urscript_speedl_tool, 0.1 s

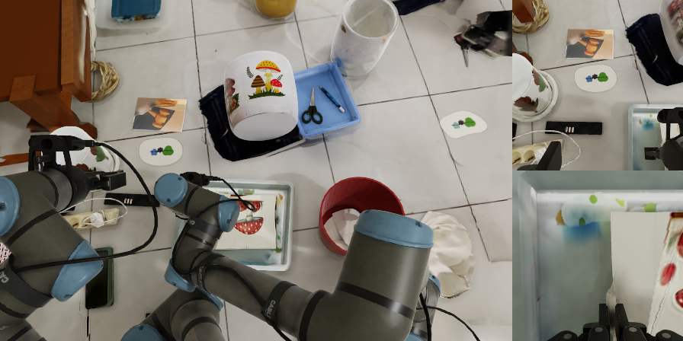R -197 1035 206, 9 100 0, 99 -9 -5, 9. L -360 686 234, 1 89 47, 100 0 -3, 88. Camera 1117, -3 94 33, 100 4 0

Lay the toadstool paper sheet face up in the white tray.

speedl(in_tool([0.002, -0.037, 0.043, 0.20, 0.00, -0.01]), a=5) # right
rq_move(255) # right
speedl(in_tool([0.000, 0.000, 0.000, 0.00, 0.00, 0.00]), a=5) # left
rq_move(0) # left
